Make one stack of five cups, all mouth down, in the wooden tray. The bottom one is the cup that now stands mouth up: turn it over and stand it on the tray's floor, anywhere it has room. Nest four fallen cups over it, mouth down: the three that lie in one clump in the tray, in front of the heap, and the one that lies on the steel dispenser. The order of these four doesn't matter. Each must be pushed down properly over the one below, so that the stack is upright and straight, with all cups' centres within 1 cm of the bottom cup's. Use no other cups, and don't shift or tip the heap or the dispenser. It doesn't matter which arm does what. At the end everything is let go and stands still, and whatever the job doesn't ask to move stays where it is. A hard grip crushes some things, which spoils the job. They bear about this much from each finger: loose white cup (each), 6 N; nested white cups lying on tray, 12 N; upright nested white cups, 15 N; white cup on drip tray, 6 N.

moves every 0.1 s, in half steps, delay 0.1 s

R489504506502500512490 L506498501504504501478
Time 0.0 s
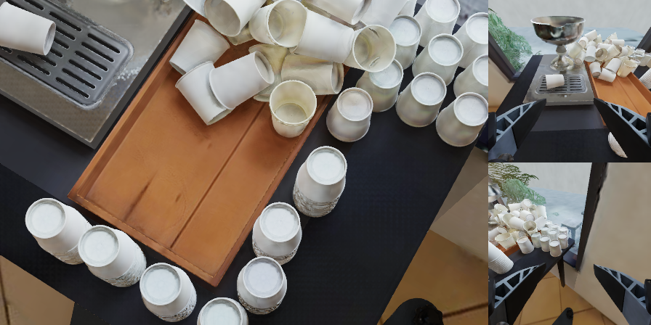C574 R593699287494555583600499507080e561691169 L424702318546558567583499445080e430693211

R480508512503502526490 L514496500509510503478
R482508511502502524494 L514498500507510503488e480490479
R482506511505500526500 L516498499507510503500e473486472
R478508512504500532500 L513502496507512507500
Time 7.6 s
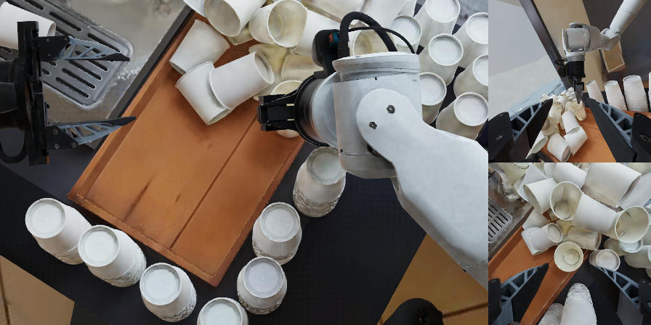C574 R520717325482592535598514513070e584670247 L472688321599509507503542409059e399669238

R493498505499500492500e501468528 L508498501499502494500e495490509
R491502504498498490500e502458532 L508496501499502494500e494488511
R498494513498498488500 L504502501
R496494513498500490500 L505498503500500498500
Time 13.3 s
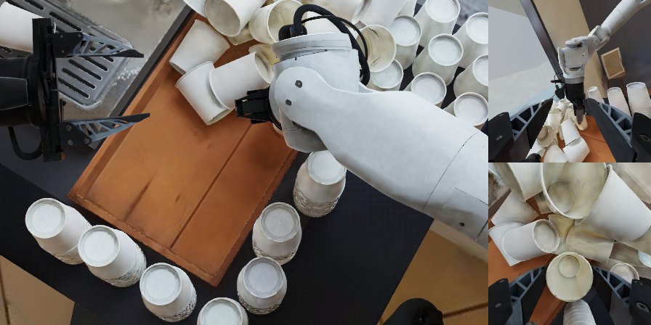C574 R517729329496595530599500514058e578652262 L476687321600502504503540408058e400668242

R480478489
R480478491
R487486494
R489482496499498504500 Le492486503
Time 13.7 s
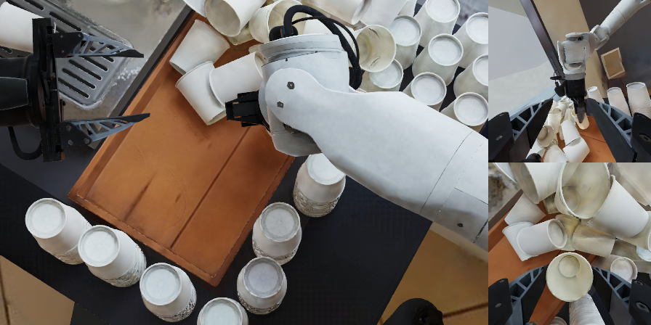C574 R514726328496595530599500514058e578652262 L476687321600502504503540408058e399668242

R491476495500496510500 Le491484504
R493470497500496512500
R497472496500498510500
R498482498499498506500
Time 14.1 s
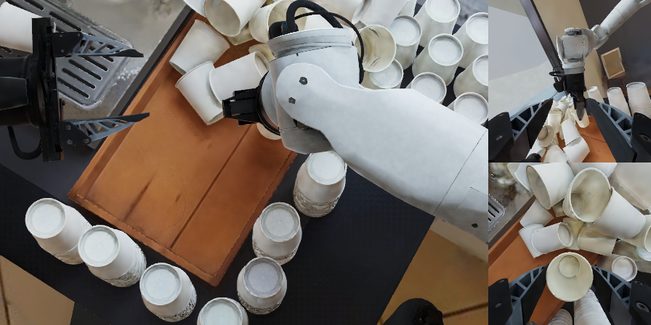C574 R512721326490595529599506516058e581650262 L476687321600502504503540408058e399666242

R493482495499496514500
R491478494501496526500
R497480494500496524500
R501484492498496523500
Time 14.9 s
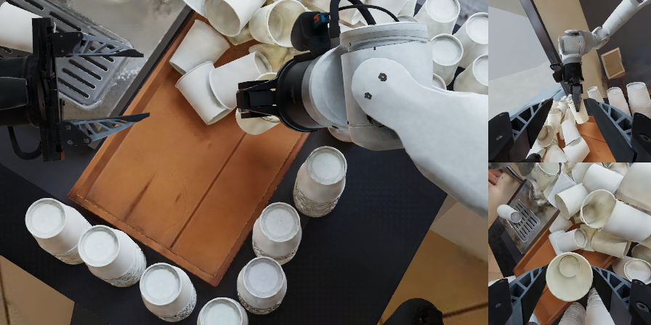C574 R508711325459587528591536522058e591651255 L476687321600502504503540408058e398664243

R497488494502496522500e527496479
R502488498504498522500
R489476498508496531500
R500488498504500520500
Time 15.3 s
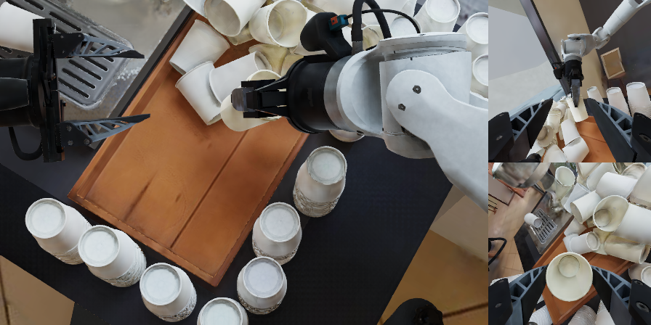C574 R505707324442576529581552527058e596652250 L476687321600502504503540408058e398664243

R497492496504498520500
R487478496510494531500
R497490496505498519500
R497494496507498519500
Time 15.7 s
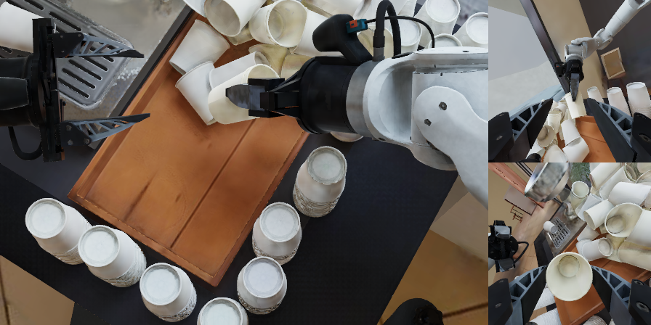C574 R504703324429563531570564532058e600654245 L476687321600502504503540408058e397664243

R486478499513494530500
R495492497507498519500
R498494498507498517500 Le494490503
R490480500515494528500 Le494490503
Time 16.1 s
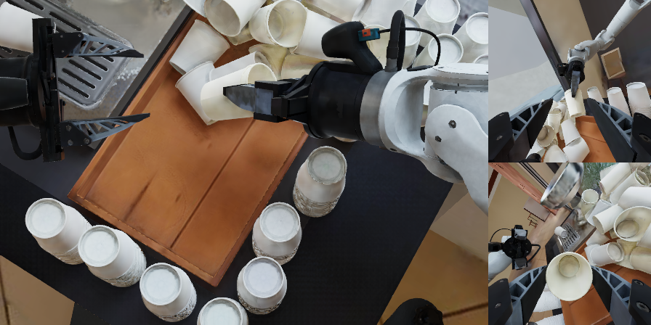C574 R501699324419549532558571539058e601657242 L476687321600502504503540408058e397664243

R490482500515494530500
R491486497515494526500 L500502500502500500500
R493490497511494518500
R491492497509494517500
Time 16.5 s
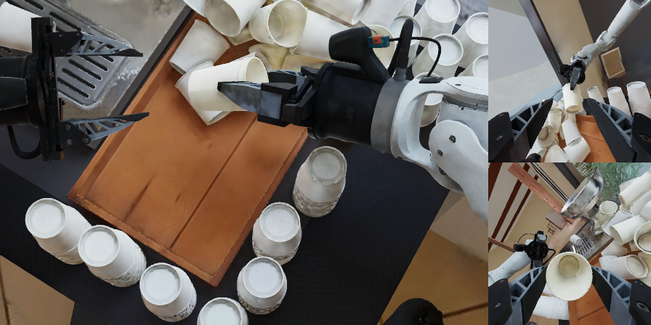C574 R499694324410528533542576550058e601660240 L476687321600502504503541409058e397663243

R490488500511494518500
R487490498511494518500
R491496497506496511500
R491496497506496509500
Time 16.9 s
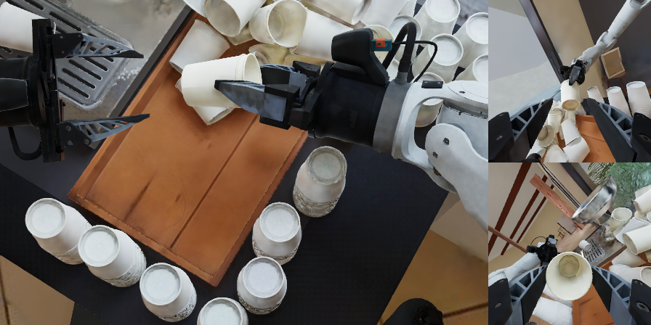C574 R498691324406514531530576558058e599662240 L476687321600502504503541409058e397663243

R491490497508496511500
R489492498508496511500e486520499
R491494497508496511500e484520499
R491496495506496511500
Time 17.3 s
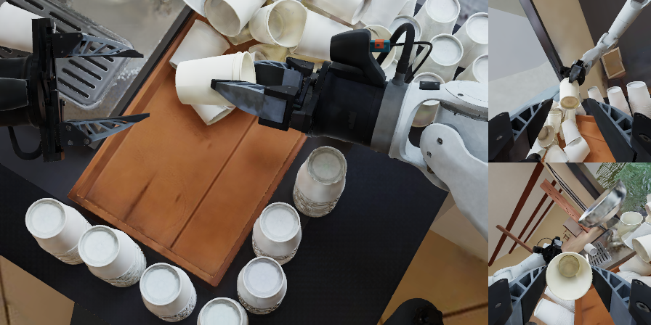C574 R496689323404506528523574563058e597664240 L476687321600502504503541409058e397663243

R493498497503498508500
R494498499503498504500
R491496497503498504500
R491494497503498504500
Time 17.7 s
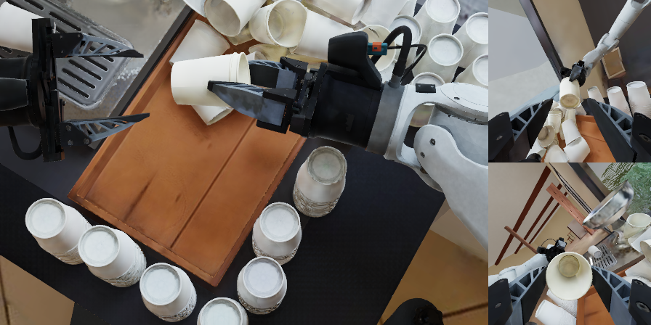C574 R495688323404501527519573566058e596666241 L476687321600502504503541409058e397663243

R491494497503498504500
R491496497503498504500
R491494497503498506500
R491494497
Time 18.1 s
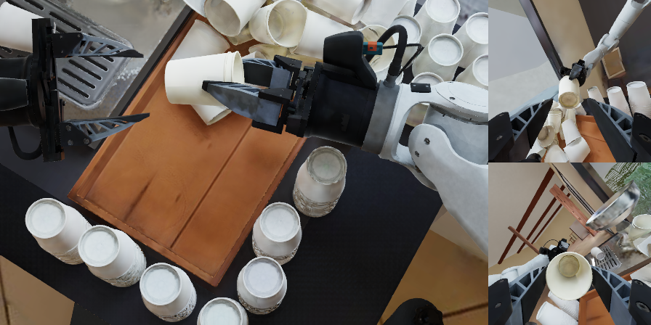C574 R493687323403498526516572567058e595667241 L476687321600502504503541409058e397663243

R493496497503498504500
R493494497
R491496497503498504500
R494498499
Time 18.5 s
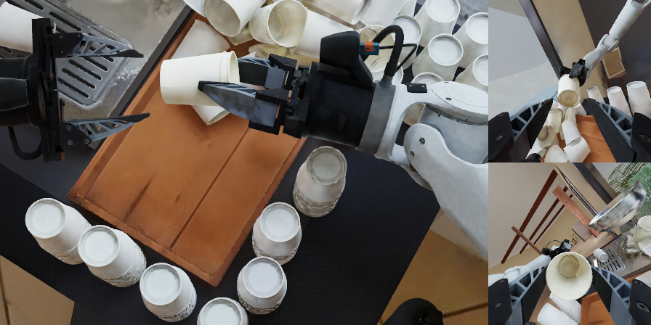C574 R492686322403495525514571569058e594667242 L476687321600502504503541409058e397663243

hold
hold
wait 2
L508498501
L516496501500498498500
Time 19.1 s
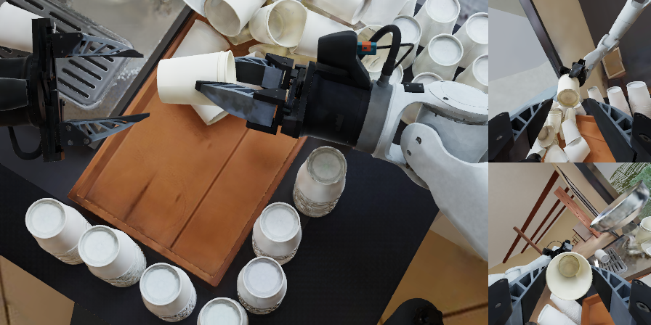C574 R492685322403494524513571569058e593667242 L476687321600502505503541409058e397663243

L520496500
L516500497
L516502497
L516500499
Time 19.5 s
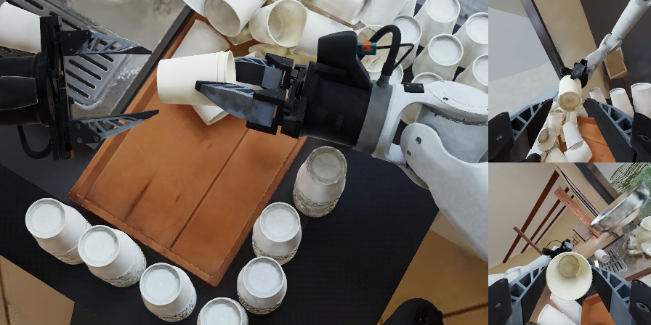C574 R492685322403494524513571569058e593668242 L479687322600501506505541409058e397664243

L518500499
L516500499
L516500497
L514498498
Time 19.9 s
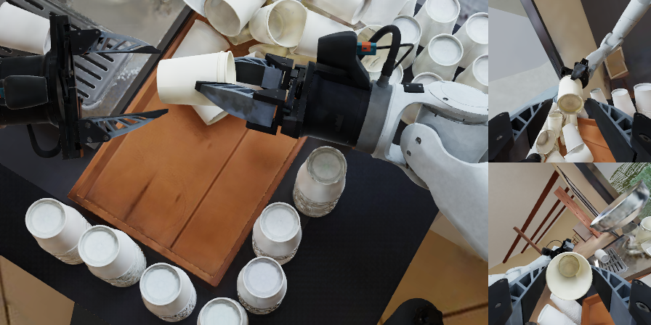C574 R492685322403494524513571569058e593668242 L481687322600501506505541409058e398664244

L514498498
L514500500
L510500498
L510500498
